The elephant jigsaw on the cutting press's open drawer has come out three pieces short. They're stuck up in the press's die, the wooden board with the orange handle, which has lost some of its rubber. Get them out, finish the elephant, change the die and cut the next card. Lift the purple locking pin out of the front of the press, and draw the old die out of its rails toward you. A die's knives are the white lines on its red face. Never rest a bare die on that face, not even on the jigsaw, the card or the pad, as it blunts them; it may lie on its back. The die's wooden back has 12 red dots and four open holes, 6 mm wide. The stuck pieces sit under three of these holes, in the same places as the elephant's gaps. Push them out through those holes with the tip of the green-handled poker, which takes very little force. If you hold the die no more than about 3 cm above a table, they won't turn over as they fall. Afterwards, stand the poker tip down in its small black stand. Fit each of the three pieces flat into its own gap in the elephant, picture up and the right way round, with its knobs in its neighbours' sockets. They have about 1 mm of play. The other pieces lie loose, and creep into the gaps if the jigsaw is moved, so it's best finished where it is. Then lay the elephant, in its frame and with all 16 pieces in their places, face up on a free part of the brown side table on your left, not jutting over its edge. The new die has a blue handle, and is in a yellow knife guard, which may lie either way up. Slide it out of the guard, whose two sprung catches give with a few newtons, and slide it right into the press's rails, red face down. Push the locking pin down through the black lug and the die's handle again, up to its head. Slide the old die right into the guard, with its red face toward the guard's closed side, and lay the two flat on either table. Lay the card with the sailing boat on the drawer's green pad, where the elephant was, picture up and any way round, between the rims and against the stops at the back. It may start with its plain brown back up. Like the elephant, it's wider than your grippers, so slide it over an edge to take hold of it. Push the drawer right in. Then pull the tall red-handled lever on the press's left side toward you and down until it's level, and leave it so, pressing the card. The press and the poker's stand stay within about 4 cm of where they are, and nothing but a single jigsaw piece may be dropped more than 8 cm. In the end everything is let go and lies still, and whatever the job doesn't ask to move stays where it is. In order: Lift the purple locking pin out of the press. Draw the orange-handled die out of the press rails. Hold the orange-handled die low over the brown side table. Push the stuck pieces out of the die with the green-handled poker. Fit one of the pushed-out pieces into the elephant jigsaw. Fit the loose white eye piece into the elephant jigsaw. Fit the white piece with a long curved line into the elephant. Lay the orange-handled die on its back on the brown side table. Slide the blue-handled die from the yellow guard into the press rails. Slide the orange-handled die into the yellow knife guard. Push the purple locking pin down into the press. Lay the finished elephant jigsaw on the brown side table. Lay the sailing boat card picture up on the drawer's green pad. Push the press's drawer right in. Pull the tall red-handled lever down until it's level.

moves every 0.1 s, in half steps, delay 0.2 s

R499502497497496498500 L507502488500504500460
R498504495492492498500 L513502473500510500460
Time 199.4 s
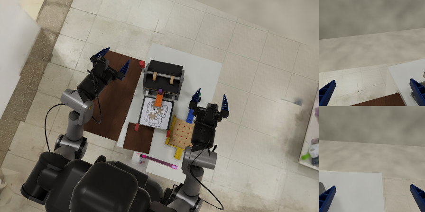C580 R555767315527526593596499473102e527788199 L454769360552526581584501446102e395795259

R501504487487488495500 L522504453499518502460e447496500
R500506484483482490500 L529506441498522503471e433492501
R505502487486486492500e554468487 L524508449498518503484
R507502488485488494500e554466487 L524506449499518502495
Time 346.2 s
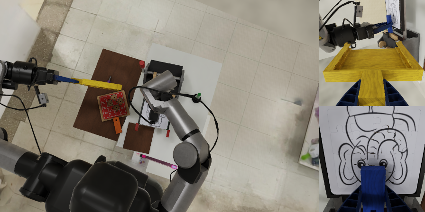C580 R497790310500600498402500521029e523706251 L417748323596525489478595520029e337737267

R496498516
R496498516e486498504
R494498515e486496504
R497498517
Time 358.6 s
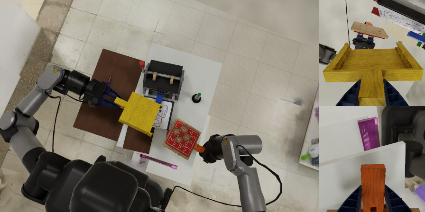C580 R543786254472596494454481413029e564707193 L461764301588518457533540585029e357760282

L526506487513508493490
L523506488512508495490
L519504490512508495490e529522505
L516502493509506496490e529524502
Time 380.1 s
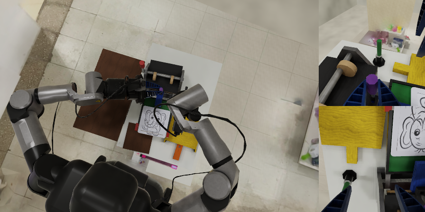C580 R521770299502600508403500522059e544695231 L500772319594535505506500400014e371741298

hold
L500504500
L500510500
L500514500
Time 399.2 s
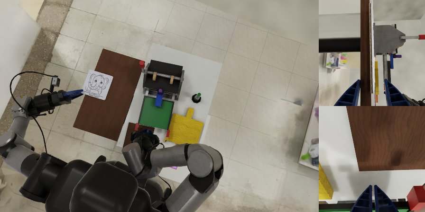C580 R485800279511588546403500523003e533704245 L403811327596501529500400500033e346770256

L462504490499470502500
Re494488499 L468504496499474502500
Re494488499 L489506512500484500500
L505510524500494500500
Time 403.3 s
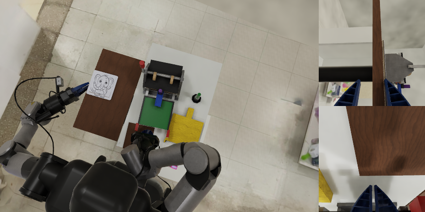C580 R485802278511588546403501522003e531704246 L410815338585503552502400501033e347774250

L516498504
L511498501
L504498500
hold
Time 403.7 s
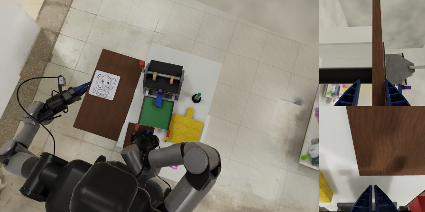C580 R485802278511588546403501522003e531704246 L413815339586502552502400501033e347775250

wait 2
R500504504 L485500506
R500510509502500501500 L472500509
R504520518 L459482504
R506528522504500500500 L450464495
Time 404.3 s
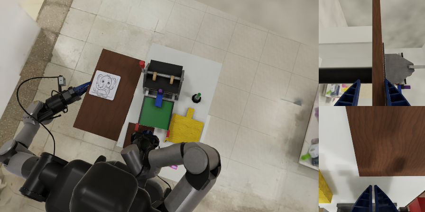C580 R485802279511588546402501522003e531705246 L410815339586502551502400501033e346773250

R505524519 L462450478500500500500
R505520512 L476444466500502500500
R503516515 L480440461
R503512511503500499500 L486462476
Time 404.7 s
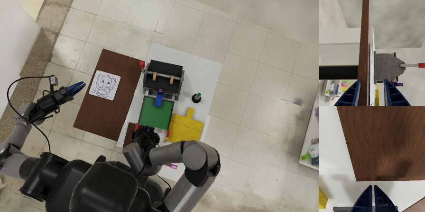C580 R485807282511587548402500522003e531708248 L404806335586502551501400501033e341768247

R503508506 L489464471500502500500e485478466
R503510506 L490452460
R502510508 L489448455
R502506505 L503468446500502500500
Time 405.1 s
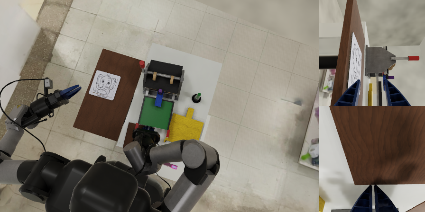C580 R486809284511587549402500522003e531710248 L402796328587501550501400501033e336761239

R501504503 L517484438
R501504503 L523490435500502500500
R501504503 L514494460
L514494460
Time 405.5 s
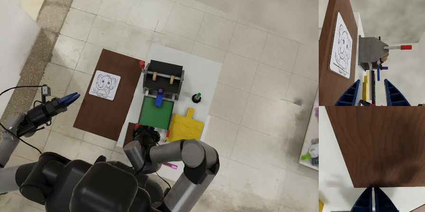C580 R486810284511587549402500522003e531711248 L405791316588501548501400501033e334756229

L523492444500502500500
L526494434
L516496459e508498461
R501500498 L516498456500502500500e511498460
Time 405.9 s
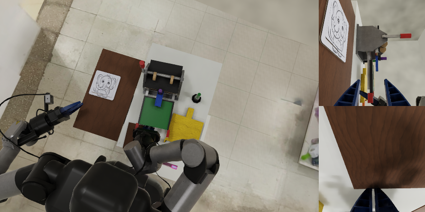C580 R486810284511587549402500522003e531711249 L409790305588501547501400501033e335753220

R498500495 L523496444
R499500493497502501500 L526496434
R498500495 L516498456500502500500
R497498494497504501500 L514504455500502500488
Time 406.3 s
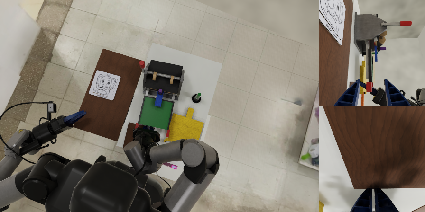C580 R486811284511587548403500522003e531711249 L414789294589501546501400500033e337752212

R495498488496508502500 L519508442500502500488
R494498485495508502500 L521510431498504499494
R496498491497504501500 L514506455
R495498493496506502500 L514506455e520496465
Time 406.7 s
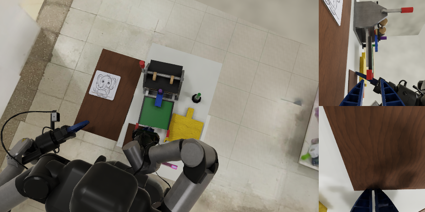C580 R485811281512589545404500527003e530711249 L417791283590501544501400500022e339749204

R494498485494508503500 L518508439500502500500e526494455
R493498484494510503500 L520512433
R495498493496506502500e487486502 L513508457
R495498493496506502500e487484502 L514506455498502499500
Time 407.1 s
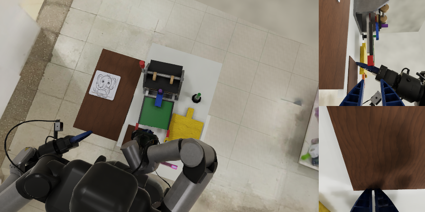C580 R484811278513591540405499532003e529711249 L421793272590501543501400500022e343748197

R498498487493508501500 L518510439
R494498485492510502500 L521512431498504499500
R493498492496506502500 L511508456
R493498492496506502500 L513510457
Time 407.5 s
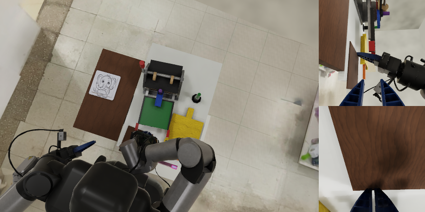C580 R484811276514593535407500537003e528709250 L425794260591500541500400500022e347746191

R494498485494510503500 L521516443500502500500
R494498485494510503500 L520516440
R493498487495508502500 L522526469e526518483
R495500488495508502500 L527540490e524540490
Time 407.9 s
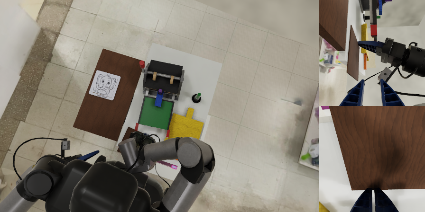C580 R483811273514594530410499543003e527709250 L429797250592500539500400499022e350746187

R496498495 L529544505
Re494488499 L530546512
R499476502496500502500e507472488 L525538512
R503452502491500504500 L522530510
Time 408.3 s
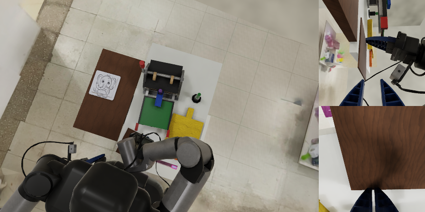C580 R482811271514595527411500546003e527707249 L434806249592501540500400501022e354752186

R500432509492502507540 L515518506
R496424507492502507540 L507508504
R494422506492500507540 L503506502
R496448507497500505524e522488481 L502504501
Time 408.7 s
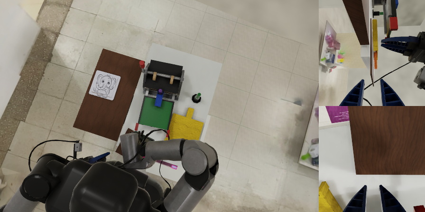C580 R482799270511598518411501545036e531701245 L437810251592500540500400500022e356758188

R504452521494498506511e524498482
R510446527487494507500
R511448534494500506500
R517470544495494504500
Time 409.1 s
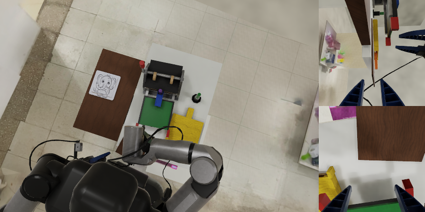C580 R483788272507599511409501542060e535698241 L438810251592500540500400500022e356758188

R525480558494488503500
R530484565493492505500
R519490543495494504500
R518490542496494502500
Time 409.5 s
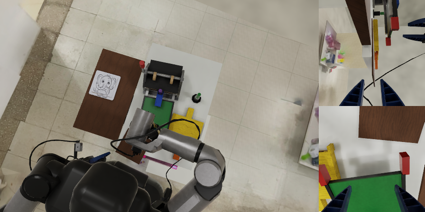C580 R487783283503600507406500535060e536699240 L438811251592500540500400500022e356758188

R520488546495490502500e485498510
R519488548495494502500e482494511
R519490540496494500500
R515492531497494501500
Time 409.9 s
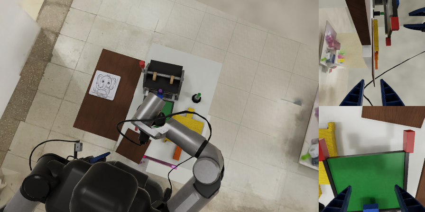C580 R491781292501600504404500529060e535700242 L438811251592500540500400500022e356758188

R510494524496496502500
R506496517
R506496515499498502500e487488502
R505496512e486484501
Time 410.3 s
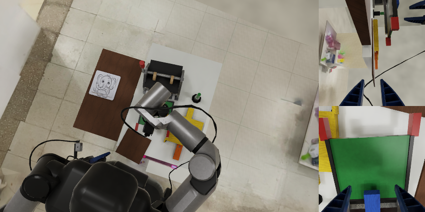C580 R493780298501600502403500525060e532701244 L438811251592500540500400500022e356758188

R510494515498498499500
R506496515
R507496513500498500500
R503498506
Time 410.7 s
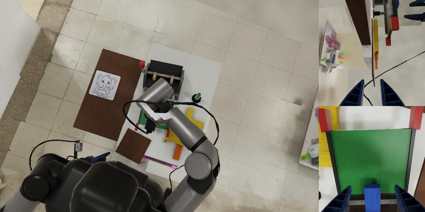C580 R494779300500600501403500523060e531700245 L438811251592500540500400500022e356758188

hold
Re493492501
Re494492499
hold
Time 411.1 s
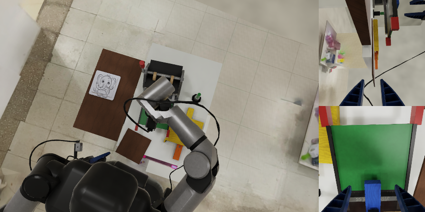C580 R495779301500600500403500522060e530700245 L438811251592500540500400500022e356758188

hold
hold
L506500501
L510500503500502500500
L520498505
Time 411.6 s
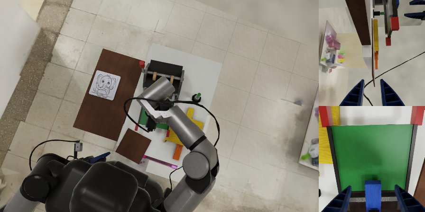C580 R495779301500600501403500522060e530699245 L438811251592501540501400500022e356759188

L527498506
L530496508501502498500
L529496510
L524496507
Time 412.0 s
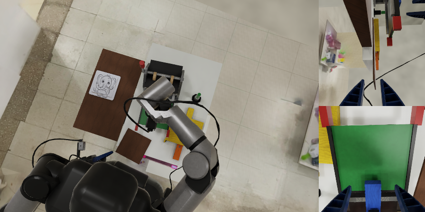C580 R495779301500600501403500522060e530699245 L442811252592500539500400500022e357760189

L519496506
L518498505
L516498504
L514498503
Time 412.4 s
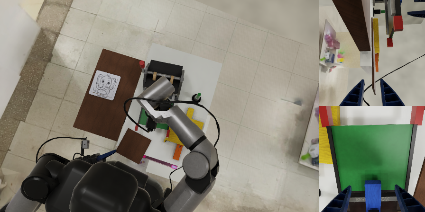C580 R495779301500600501403500522060e530699245 L447811254592500538500400500022e357763189

L510498503
L510498503
L511498504
L508496502498502499495
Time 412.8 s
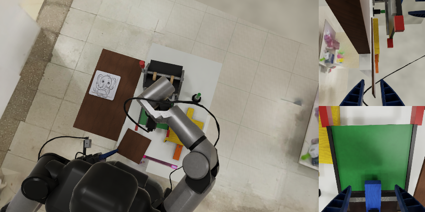C580 R495779301500600501403500522060e530699245 L449811254592500538500400500022e358764190

L502496501498502499495
L501498498500500500495
L501500498500500500495
L500500500500500500495
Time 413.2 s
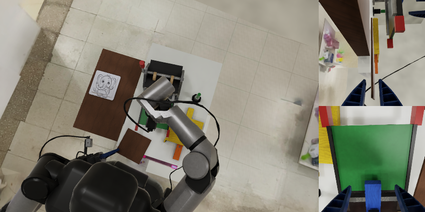C580 R495779301500600501403500522060e530699245 L449811255593500538500400500016e358764190

L500500500500500500495
L501500498500500500495
L501500498500500500495
L500500500500500500495
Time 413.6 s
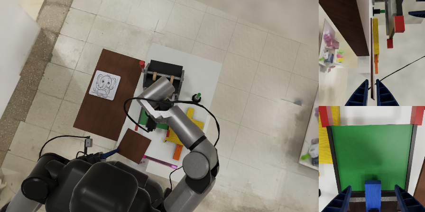C580 R495779301500600501403500522060e530699245 L450811255593500538500400500008e358764190

L500500500500500500495
hold
hold
hold
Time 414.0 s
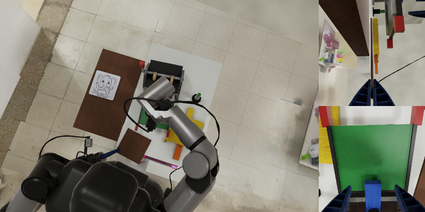C580 R495779301500600501403500522060e530699245 L450811255593500538500400500003e358764190

L501500498500500500509
hold
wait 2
L498496499500500500490
L499492497
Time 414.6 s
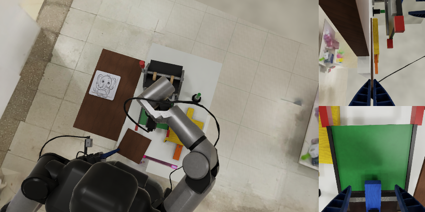C580 R495779301500600501403500522060e530699245 L450811255593500538500400500003e358764190

L492480498
L488472498
L474458501
L463448504
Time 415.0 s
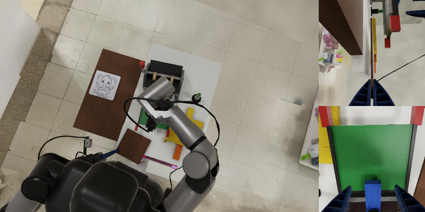C580 R495779301500600501403500522060e530699245 L449807254593500538500400500003e356761189

L452440512
L447434521
L451430539
L458430554
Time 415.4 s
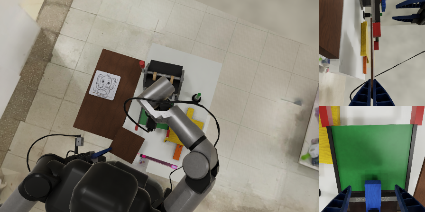C580 R495779301500600501403500522060e530699245 L439795257592500538499400500003e351752189

L474438566502498501498e479484516
L487446571502496501498e485502519
L495460557
L500474537502498501498
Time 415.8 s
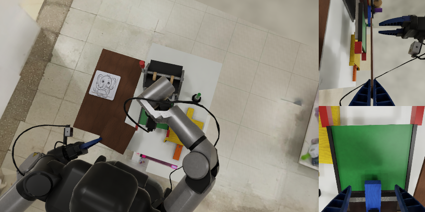C580 R495779301500600501403500522060e530699245 L433782271591500540500400501003e345746193

L502486517476498489498
L501492503451500477498
L501500498427502466498
L501502498408502459498
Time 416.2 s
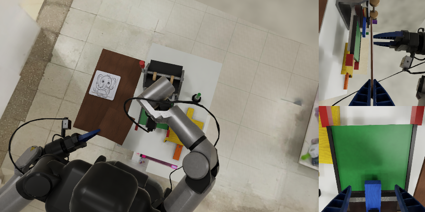C580 R495779301500600501403500522060e530699245 L433778276591500542491402519003e342745198

L501502498405502457498
L502500497406502458498e479478534
L502502497406502458498e481480533
L501502498406500458498
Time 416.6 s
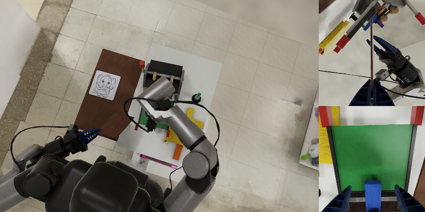C580 R495779301500600501403500522060e530699245 L433778276591500541465446576003e336740206

L500502496405502457498
L500502496405502457498
L502502497405502457498
L502500497406502458498
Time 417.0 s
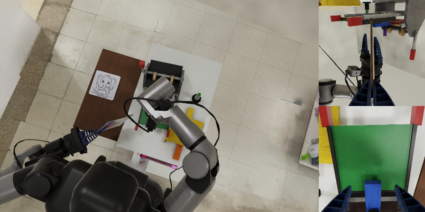C580 R495779301500600501403500522060e530699245 L433779276591500542459522589003e332736215

L502500497406502458498e489482551
L504500498405502457498e490482559
L503498499424500464498
L502498497440502473498
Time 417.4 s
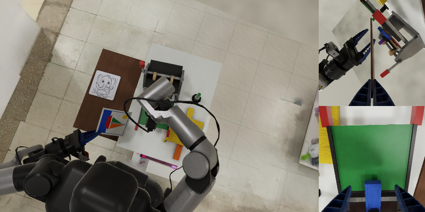C580 R495779301500600501403500522060e530699245 L433779276591500542478585547003e329732226

L516502495465502485498e499504543
L532504495490500494498e499526527
L551506495490498494498
L566510494486498492498
